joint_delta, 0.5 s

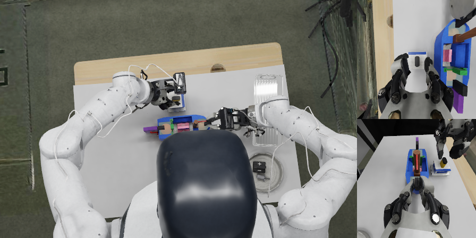R joints -42 -47 -3 -62 -73 -36 -43, 321 -96 99, -1 94 -34, 100 1 -1, 11. L joints 27 -71 5 -55 51 -37 -5, 427 9 90, 2 -64 -76, -100 -2 -1, 37. Camera 93 29 1625, 16 -1 -99, -9 -100 0

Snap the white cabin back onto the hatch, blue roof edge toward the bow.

R500500500500500500500489 L514471510557522497540501
